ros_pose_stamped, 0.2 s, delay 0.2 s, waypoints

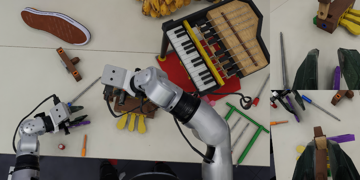R 326 88 205, 14 57 -81, 97 -22 1, 15. L 294 204 71, 40 -81 -43, -90 -43 -3, 26. Camera 87 38 933, 31 0 -95, -2 -100 0
right_pose: {position: {x: 0.3264, y: 0.0879, z: 0.2049}, orientation: {x: -0.742, y: -0.595, z: -0.246, w: 0.188}}
right_gripper: {position: 0.0152}
left_pose: {position: {x: 0.2942, y: 0.2037, z: 0.0715}, orientation: {x: 0.711, y: -0.458, z: 0.457, w: 0.275}}
left_gripper: {position: 0.0256}

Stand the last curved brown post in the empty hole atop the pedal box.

right_pose: {position: {x: 0.3313, y: 0.0805, z: 0.2001}, orientation: {x: -0.800, y: -0.560, z: -0.180, w: 0.120}}
right_gripper: {position: 0.0000}
left_pose: {position: {x: 0.2945, y: 0.2044, z: 0.0714}, orientation: {x: 0.713, y: -0.456, z: 0.457, w: 0.274}}
left_gripper: {position: 0.0252}
